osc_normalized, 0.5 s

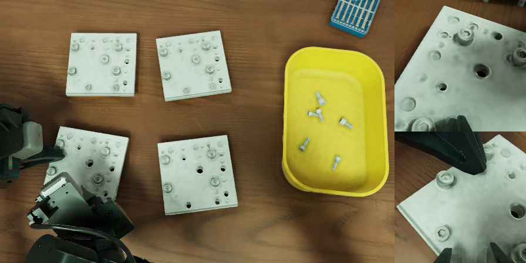R 242 169 57, 65 42 -63, 59 -81 7, 20. L 310 217 48, 9 -79 -60, -98 -17 7, 0. Camera 142 4 712, 30 -2 -95, 0 -100 2

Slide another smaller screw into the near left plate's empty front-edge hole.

[0.051, -0.252, 0.153, -0.027, 0.101, -0.161, 0.59, 0.000, 0.000, 0.000, 0.000, 0.000, 0.000, 1.00]
